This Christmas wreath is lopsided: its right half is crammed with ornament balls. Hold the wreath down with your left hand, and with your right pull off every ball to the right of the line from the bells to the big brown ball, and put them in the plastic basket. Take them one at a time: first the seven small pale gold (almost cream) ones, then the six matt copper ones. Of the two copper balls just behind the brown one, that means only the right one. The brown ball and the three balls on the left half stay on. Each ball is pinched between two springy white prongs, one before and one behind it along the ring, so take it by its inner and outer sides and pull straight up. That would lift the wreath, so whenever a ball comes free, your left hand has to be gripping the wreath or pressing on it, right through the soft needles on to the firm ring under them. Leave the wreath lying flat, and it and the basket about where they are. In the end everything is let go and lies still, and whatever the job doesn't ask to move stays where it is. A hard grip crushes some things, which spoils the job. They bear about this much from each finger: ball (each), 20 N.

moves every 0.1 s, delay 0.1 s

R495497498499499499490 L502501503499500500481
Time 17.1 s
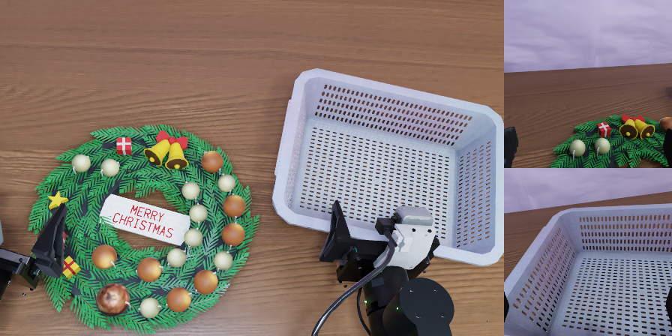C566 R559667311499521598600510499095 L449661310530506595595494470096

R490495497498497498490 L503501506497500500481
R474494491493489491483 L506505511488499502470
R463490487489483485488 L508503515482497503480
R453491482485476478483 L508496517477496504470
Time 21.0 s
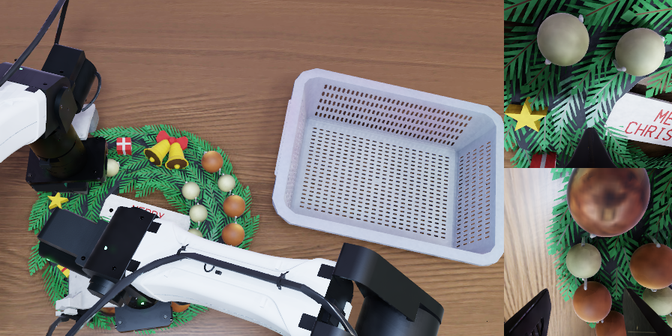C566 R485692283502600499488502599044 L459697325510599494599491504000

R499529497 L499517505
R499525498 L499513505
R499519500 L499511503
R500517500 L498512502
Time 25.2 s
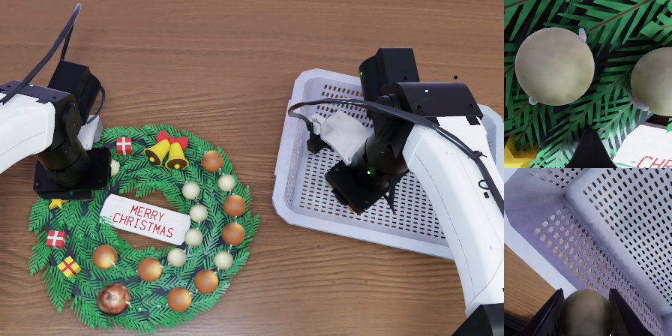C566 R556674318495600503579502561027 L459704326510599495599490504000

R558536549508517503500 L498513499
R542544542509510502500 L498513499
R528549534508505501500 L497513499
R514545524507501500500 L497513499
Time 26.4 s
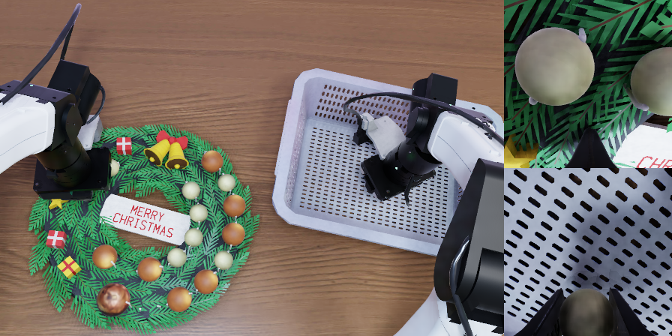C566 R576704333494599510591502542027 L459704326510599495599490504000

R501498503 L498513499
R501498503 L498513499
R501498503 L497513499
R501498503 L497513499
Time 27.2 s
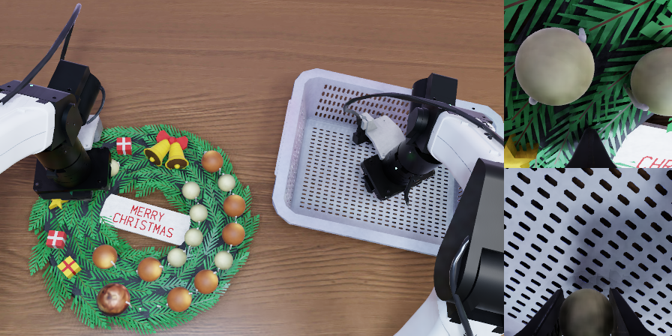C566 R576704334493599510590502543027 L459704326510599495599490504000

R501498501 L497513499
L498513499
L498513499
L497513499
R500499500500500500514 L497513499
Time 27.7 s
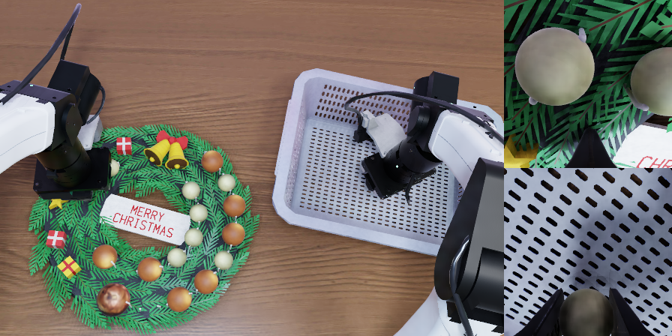C566 R576703334493599511590501543027 L459704326510599495599490504000

R500498500500500500509 L497513499
R500493500500500500505 L498513499
R500488500 L498513499
R497472499 L497513499
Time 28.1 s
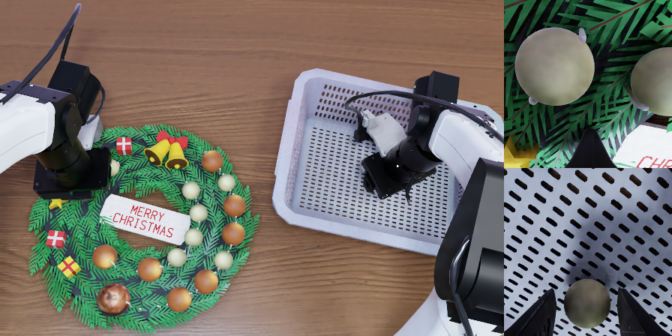C566 R576703334493599511590501543037 L459704326510599495599490504000

R494457497 L497513499
R481437492500506500500 L497513499
R469424486500512500500 L497513499
R449429476498522501506 L497513499
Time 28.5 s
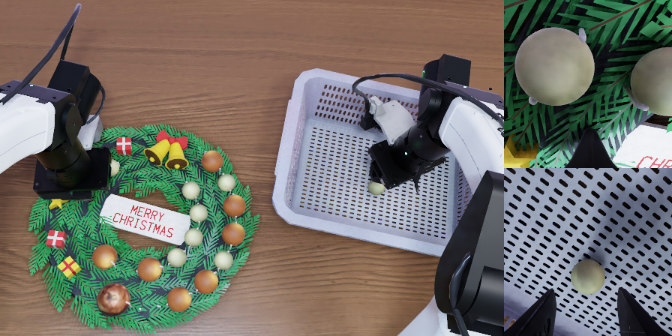C566 R573688335493599513592501540037 L459704326510599495599490504000

R437440466494531501506 L498513499
R430459458491543501500 L498513499
R430471457490551501500 L497513499
R432482458491557500500 L497513499
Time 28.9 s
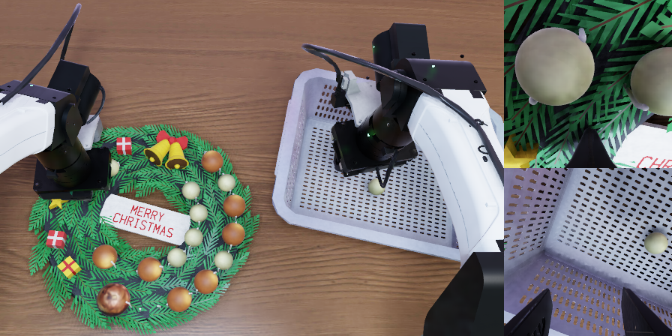C566 R549672327493599509599505514042 L459704326510599495599490504000

R435486462492561499500 L497513499
R435492464494563498500 L498513499
R434497466495563498500 L498513499
R434512468496559497500 L497513499
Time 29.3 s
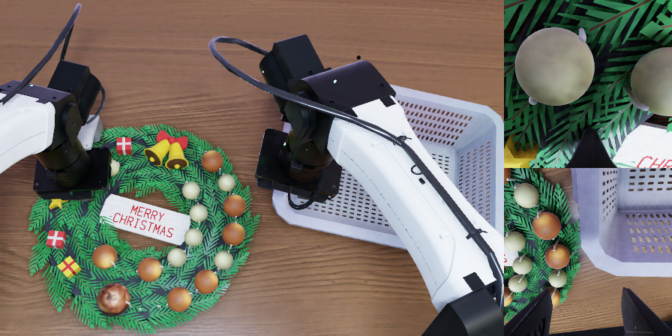C566 R527669316495600503596505472042 L459704326510599495599490504000

R434526470495555496500 L497513499
R440538475497545496500 L497513499
R445543481500536497500 L498513499
R457541487502525499500 L497513499
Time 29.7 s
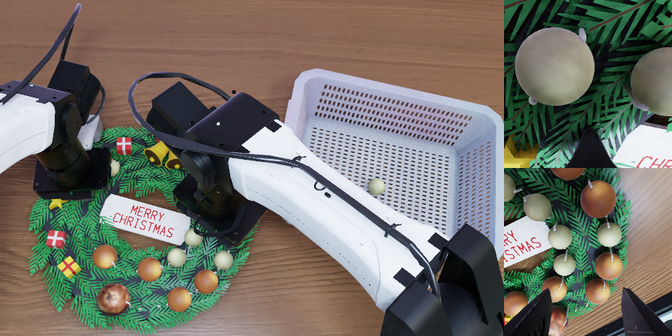C566 R505677305500600497576498435042 L459704326510599495599490504000

R467541489502517499500 L497513499
R480532493502511499500 L497513499
R487524496502508499500 L498513499
R495515498502505499500 L497513499
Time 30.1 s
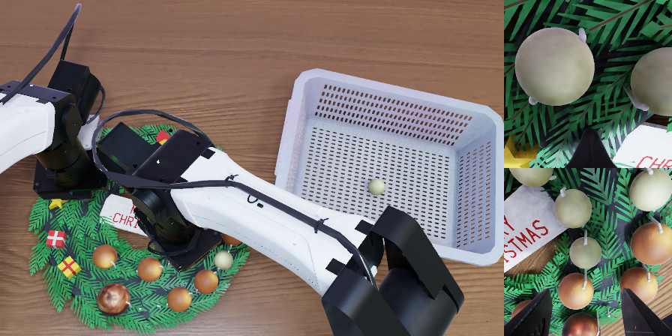C566 R494688301499600497565499424042 L459704326510599495599490504000

R500510498502503498500 L497513499
R503508496501502497500 L497513499
R505507495500501496500 L498513499
R506507494500500496500 L498513499
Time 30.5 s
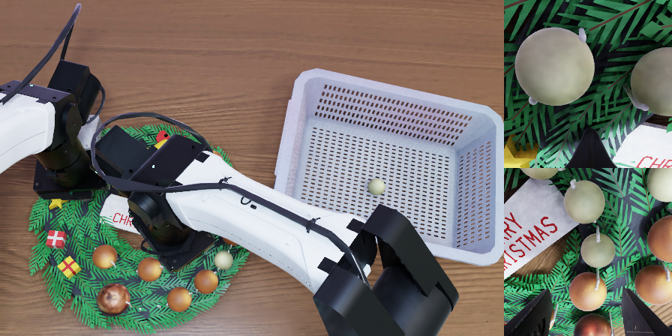C566 R491689302497600499562501422042 L459704326510599495599490504000

R506507494500500496500 L497513499
R506506495500500496500 L497513499
R504503499501500497500 L497513499
R503502501 L497513499
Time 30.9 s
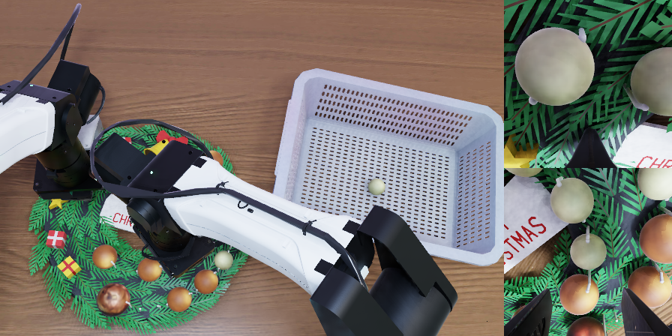C566 R492691300499600498562499422042 L459704326510599495599490504000

R503501501 L497513499
R502501501 L498513499
L498513499
L498513499
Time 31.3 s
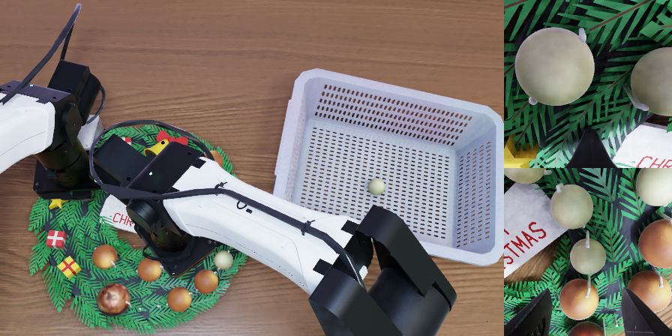C566 R493691301500600499562499422042 L459704326510599495599490504000

L497513499
L497513499
R501506500 L497513499
R502512501 L497513499
R503523502 L497513499
R501530504 L498513499
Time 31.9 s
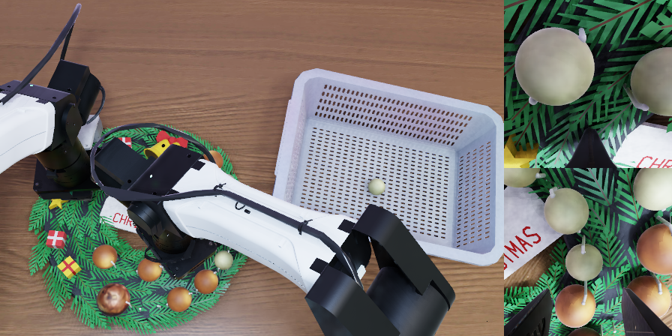C566 R494693300501600499562498422042 L459704326510599495599490504000

R499528506 L498513499
R496524507502500503500 L498513499
R496515506502500503495 L497513499
R497509505501500502495 L497513499
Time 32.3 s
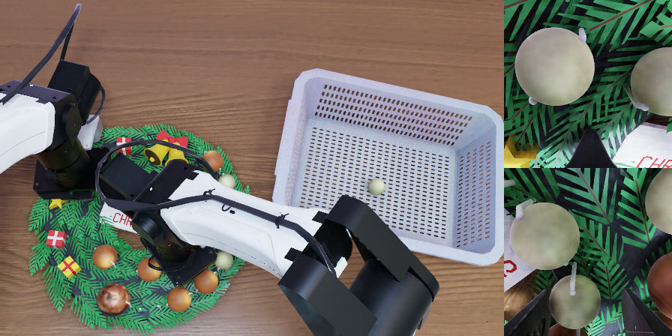C566 R494702300502600498562497422042 L459704326510599495599490504000

R497503505501500502494 L497513499
R498501504501500502494 L497513499
R499500504501500501494 L497513499
R499500503500500501494 L498513499
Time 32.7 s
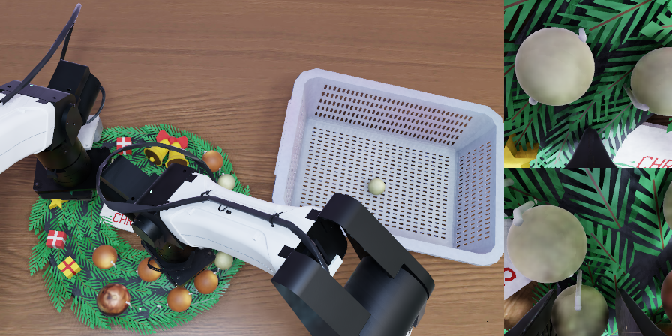C566 R494704300501600499562498422034 L459704326510599495599490504000

R500500502500500501494 L498513499
R500500502500500501494 L497513499
R501500501499500500494 L497513499
R501500500499500500494 L497513499
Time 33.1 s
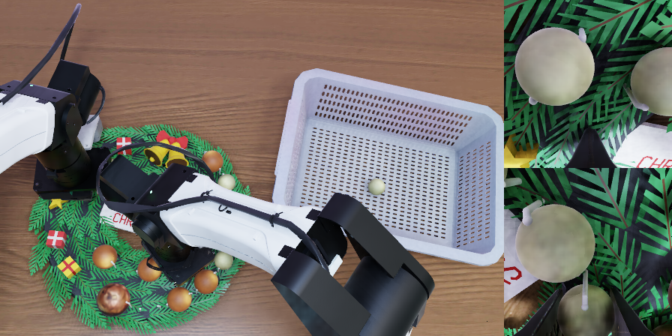C566 R493704301500600500562499422028 L459704326510599495599490504000

R501500500499500500495 L497513499
R501500500499500500495 L497513499
R500495499500500500507 L498513499
R499490498 L498513499
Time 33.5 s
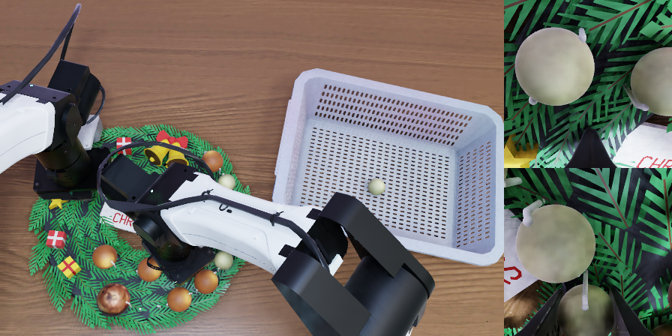C566 R493704301500600499563499422027 L459704326510599495599490504000

R500477498 L497513499
R500464498 L497513499
R505443500500499500500 L497513499
R508426504502497501500 L498513499
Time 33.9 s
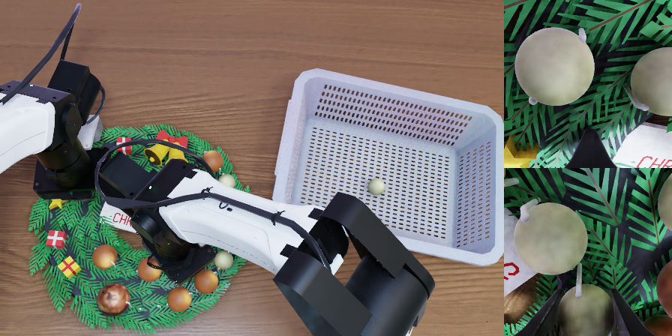C566 R493700300502600497563496422027 L459704326510599495599490504000

R526416509503493501500 L497513499
R542416511502489500500 L497513499
R563432512500483499500 L497513499
R574445514500478498500 L497513499
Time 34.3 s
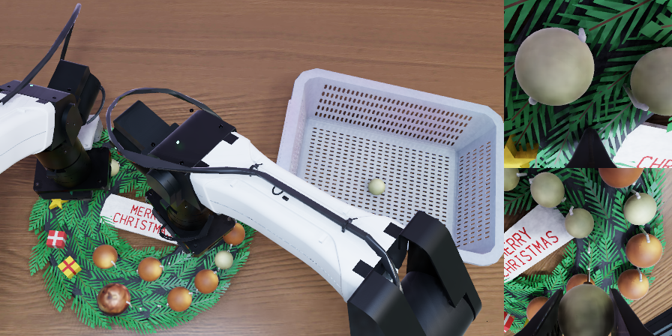C566 R500679306499600499566500425027 L459704326510599495599490504000

R581463515500472498500 L497513499
R580474517501468499500 L497513499
R578486519502465500500 L497513499
R578496520502463500500 L497513499
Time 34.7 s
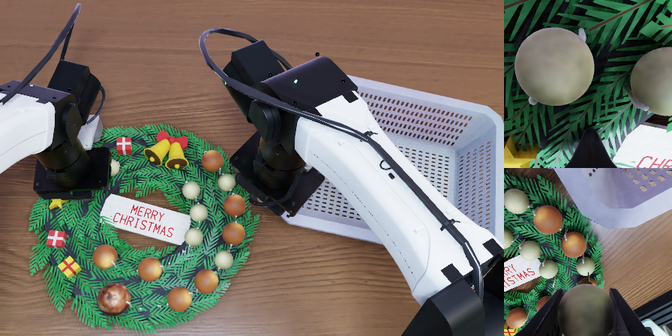C566 R527669314500600497577498437027 L459704326510599495599490504000

R574513519502464500500 L497513499
R569524521503465500500 L498513499
R554542521504468501500 L498513499
R542555524505472501500 L497513499
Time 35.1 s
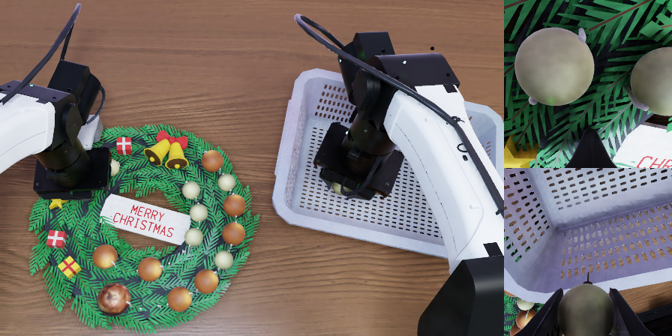C566 R556676319499600494592498460027 L459704326510599495599490504000

R525561522506478501500 L497513499
R514558522508484500500 L497513499
R505546522510489500500 L497513499
R501537522511493500500 L497513499
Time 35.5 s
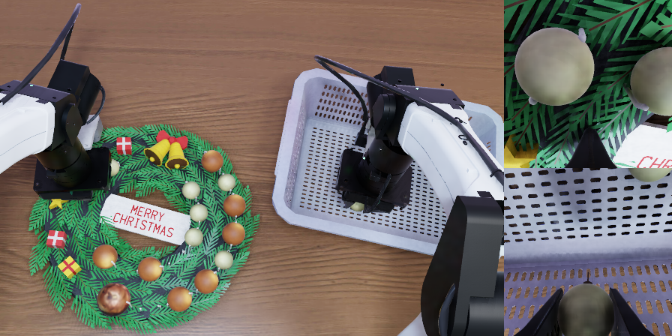C566 R562694320499599490597499475027 L459704326510599495599490504000

R500524521510496500500 L497513499
R500517518509498500500 L497513499
R499508516507499500500 L497513499
R499503512506499500500 L497513499
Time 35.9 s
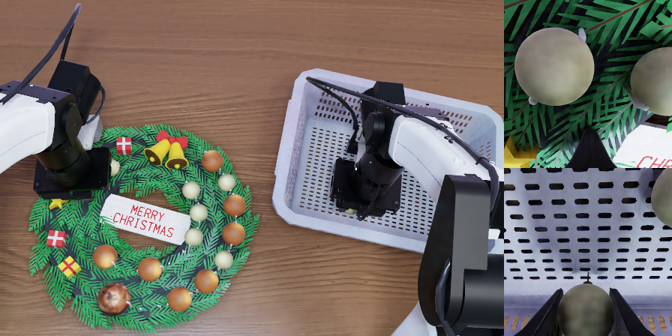C566 R563703322499600494598500479027 L459704326510599495599490504000

R498500509504499500500 L498513499
R498499508504500500500 L497513499
R498499506503500500500 L497513499
R498499506503500500500 L497513499
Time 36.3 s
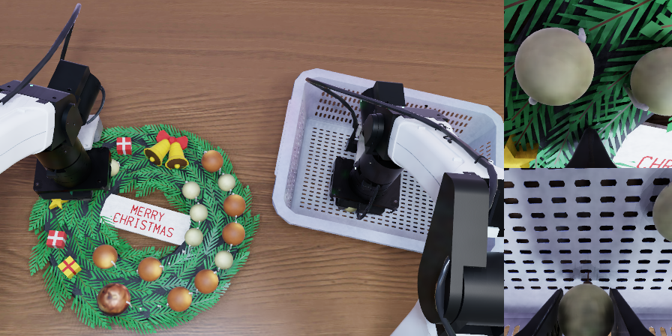C566 R563703323499600496598500479027 L459704326510599495599490504000

R498499505 L498513499
R498499504 L497513499
R499499502 L497513499
L497513499
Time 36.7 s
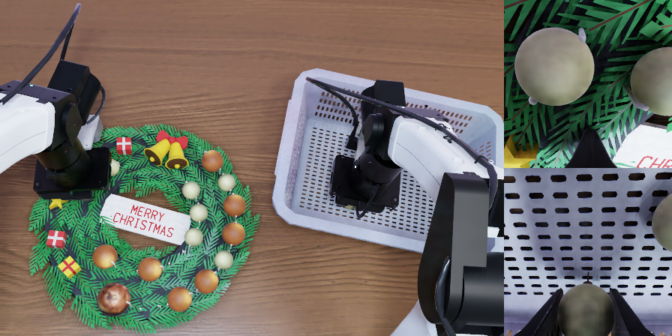C566 R563703325499600498598501479027 L459704326510599495599490504000

L497513499
L497513499
L497513499
R499499500500500500514 L497513499
R499498500500500500509 L497513499
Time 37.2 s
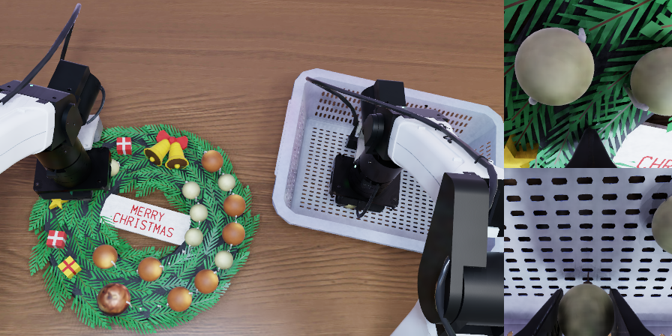C566 R563703325499600498598501479032 L459704326510599495599490504000

R500492500500500500505 L497513499
R500487500 L498513499
R497468499 L498513499
R495449501 L497513499
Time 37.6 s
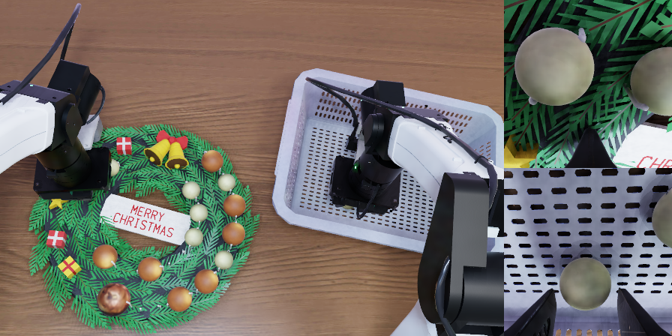C566 R563703323499600496598500479038 L459704326510599495599490504000

R485426499503500499500 L497513499
R475414493 L497513499
R457421478499500497506 L497513499
R445432465495502496506 L497513499
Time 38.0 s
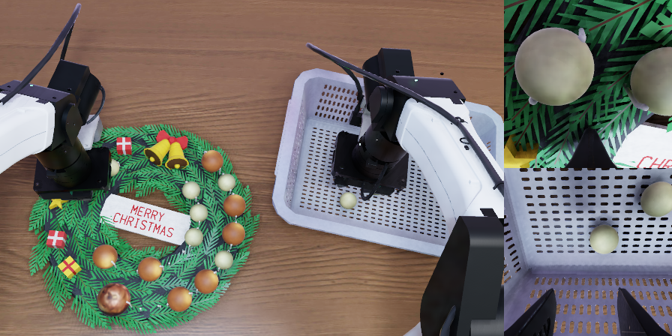C566 R558682326499600503598501480038 L459704326510599495599490504000

R434454455493503495500 L497513499
R430469452493506494500 L497513499
R431490454495508493500 L497513499
R432503460498509493500 L497513499
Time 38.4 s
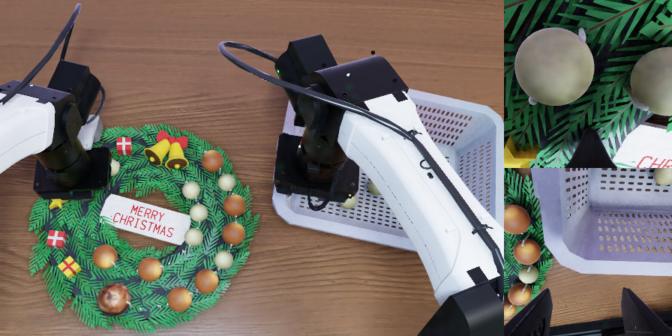C566 R534669314503600498599496486042 L459704326510599495599490504000

R444527470500510494500 L497513499
R455547478500510495500 L497513499
R471557489500510496500 L497513499
R479555497502508498500 L497513499
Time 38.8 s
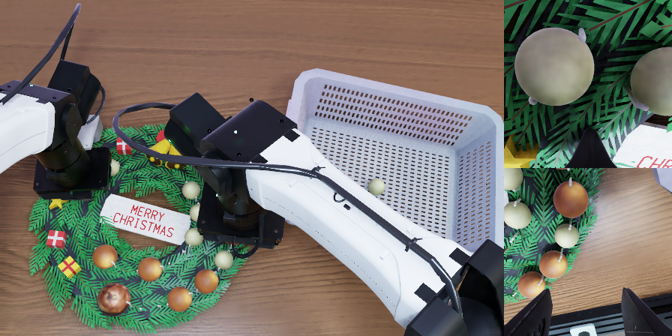C566 R515677300509599494598490484042 L459704326510599495599490504000

R484538505504506500500 L497513499
R487526506505503501500 L498513499
R490514507504502501500 L498513499
R495508505 L497513499
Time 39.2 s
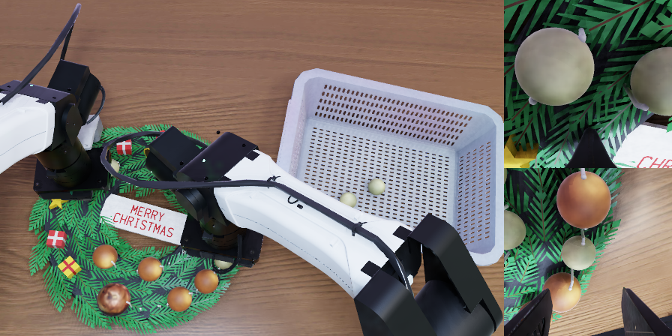C566 R511690300509599495597490478042 L459704326510599495599490504000

R498505503 L497513499
R500504501 L497513499
R501504500 L497513499
R502504499 L497513499
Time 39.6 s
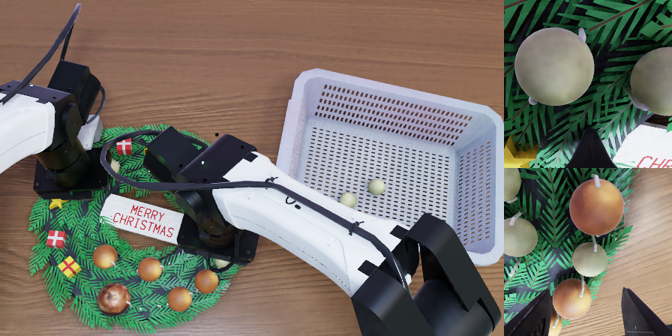C566 R510690301508600496597491477042 L459704326510599495599490504000

R502503499 L497513499
R501502500 L497513499
R501501500 L497513499
L498513499
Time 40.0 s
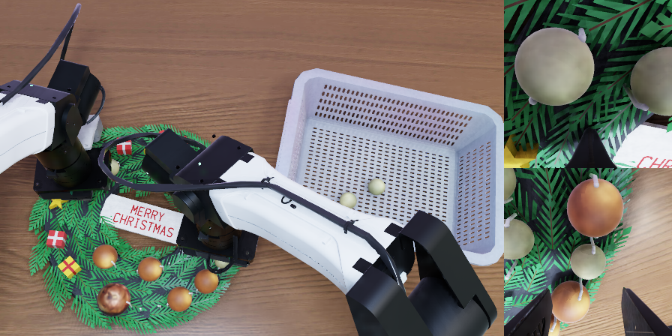C566 R510691301510599496597489477042 L459704326510599495599490504000

L497513499
L497513499
L497513499
R501505500 L497513499
R501511500 L497513499
R502522500 L497513499
R502530501 L498513499
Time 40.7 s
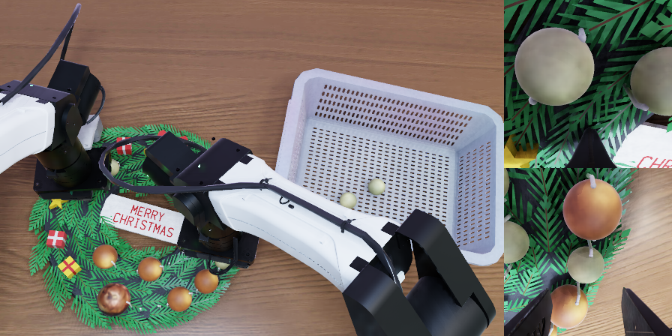C566 R511693300511599496597489477042 L459704326510599495599490504000

R501530502 L498513499
R499525504 L497513499
R497515507503500503495 L497513499
R496509507503500503495 L497513499
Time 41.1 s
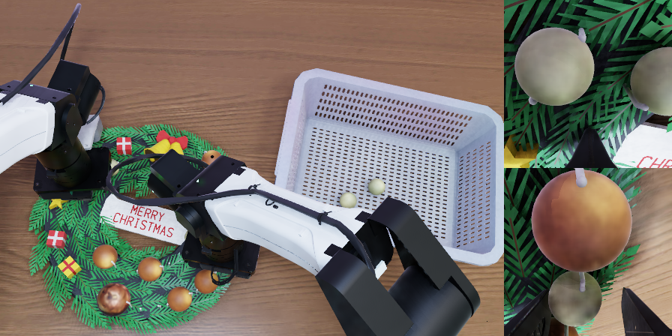C566 R513702299512599494596487477042 L459704326510599495599490504000

R497505506502500502494 L497513499
R499503505501499501494 L497513499
R500502503500500501494 L497513499
R501501502500500501494 L497513499
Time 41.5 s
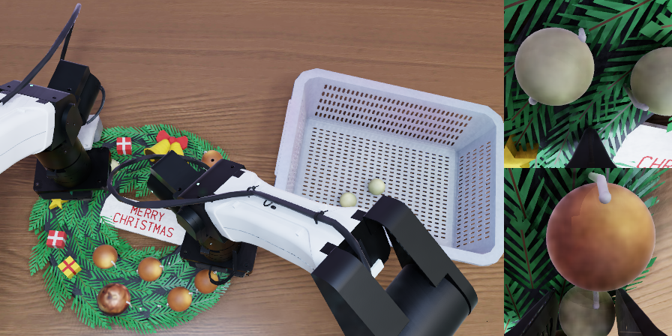C566 R511704300510599496597489477033 L459704326510599495599490504000

R501501502500500500494 L497513499
R501501501500500500494 L497513499
R501501501500499500494 L497513499
R500501501500499501494 L497513499
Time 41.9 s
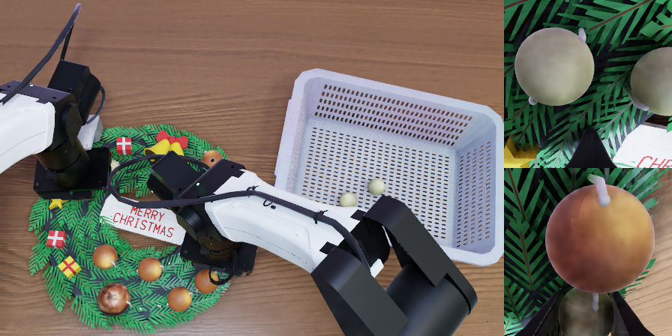C566 R512704300511599496597489477027 L459704326510599495599490504000

R499501501500499501495 L498513499
L498513499
R499501501500500501507 L497513499
R498496499 L497513499
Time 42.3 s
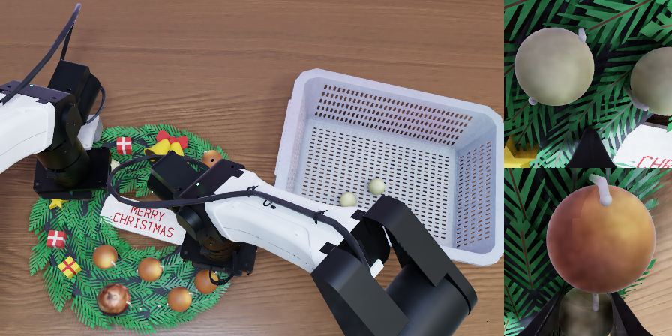C566 R512704300511599496597489478026 L459704326510599495599490504000

R498491498 L497513499
R498476498 L497513499
R498461498 L497513499
R503438499 L497513499
R507417501 L497513499
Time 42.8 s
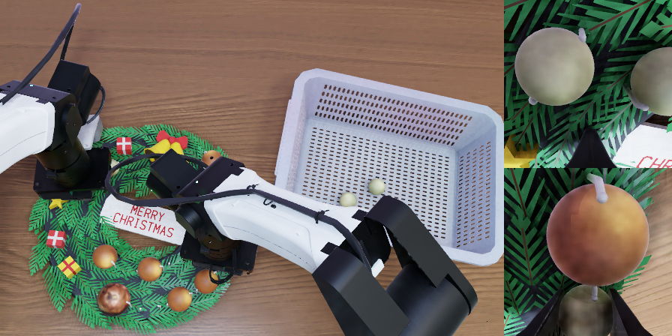C566 R511699300511599495597488478026 L459704326510599495599490504000

R522407504 L497513498
R540408503500500501500 L497513499
R565426502 L498513498
R580441502496498499500 L498513498
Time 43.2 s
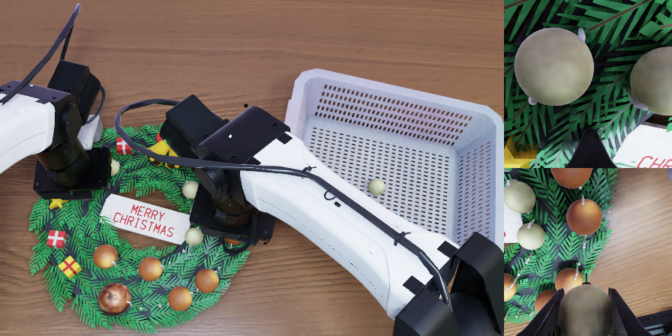C566 R518673306505600500597495475026 L459704326510599495599490504000

R589464504496496500500 L498513498
R589478507498493501500 L497513498
R585491510500491503500 L497513498
R581501511500489503500 L497513498
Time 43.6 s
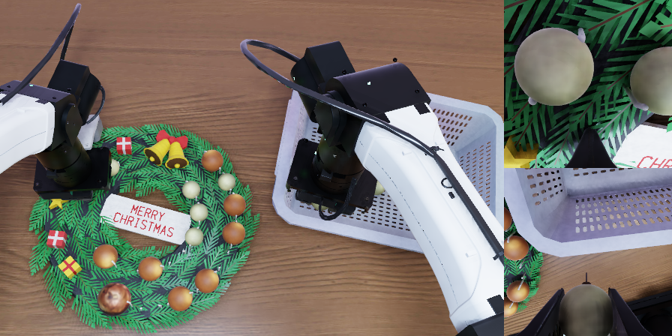C566 R549666312505600497595495470026 L459704326510599496599490504000

R576515513501489504500 L498513498
R571525518502488505500 L498513498
R559545519502489505500 L498513498
R549557520503489504500 L497513498
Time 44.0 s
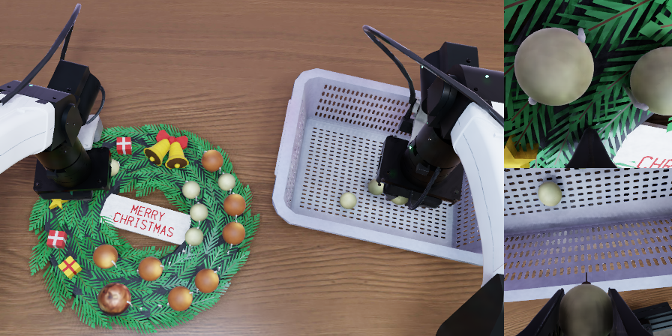C566 R576674316502600495596497471026 L459704326510599496599490504000

R530560517505490503500 L497513498
R519558518507492502500 L497513498
R509547518508494501500 L498513498
R504539518508497501500 L498513498
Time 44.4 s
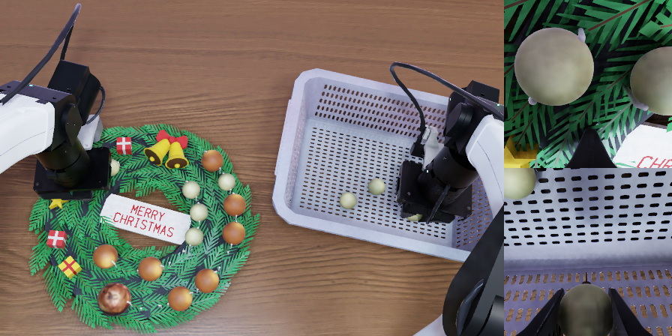C566 R584694316500600492597498477026 L459704326510599496599490504000

R503525517508499501500 L498513498
R502516514507500501500 L497513498
R501506511505500501500 L497513498
R499501508504500501500 L497513498
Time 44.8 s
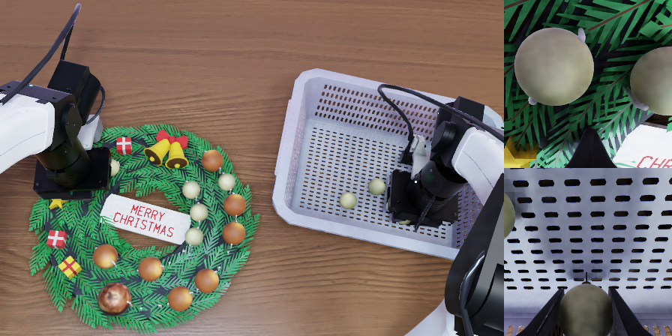C566 R585703319500600496598499480026 L459704326510599496599490504000

R498498505503500502500 L498513498
R497498503 L498513498
R496497502 L498513498
R496497501 L497513498
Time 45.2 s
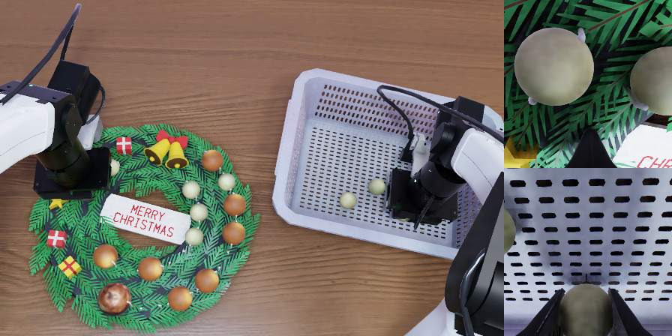C566 R585704320501600498598499480026 L459704326510599496599490504000

R497497501 L497513498
R498497501 L497513498
R499497500 L498513498
R500497500 L498513498
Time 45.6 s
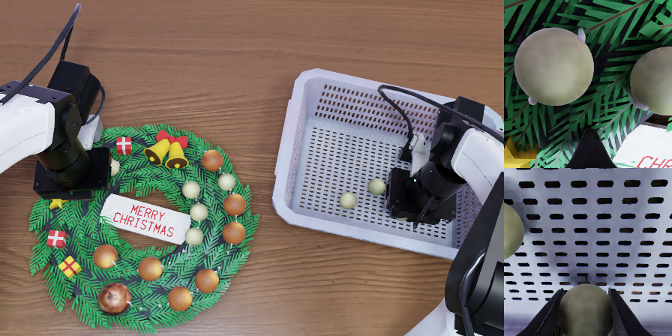C566 R585704320499600499598501480026 L459704326510599496599490504000

R500498500 L498513498
R500498500 L497513498
R500498501 L497513498
R501498501 L497513498
R501498501 L498513498
R501498501 L498513498
R501498501 L497513498
R501497501500500499514 L497513498
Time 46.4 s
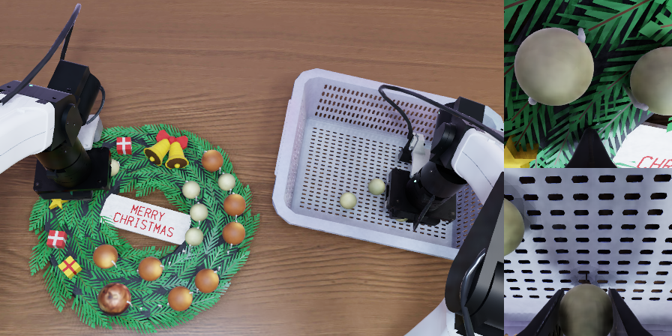C566 R584704320498600498598501480026 L459704326510599496599490504000

R501496501500500499510 L497513498
R501492502500500499506 L498513498
R501487502 L498513498
R498471503 L498513498
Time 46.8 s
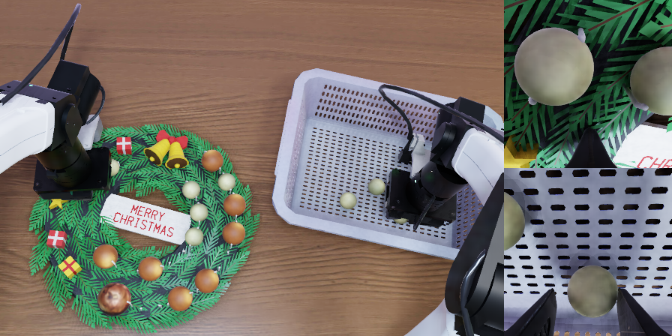C566 R584703320498600498598502480037 L459704326510599496599490504000

R495458503 L497513498
R483442500501501499500 L497513499
R470434496 L497513498
R449439490497503500506 L498513498
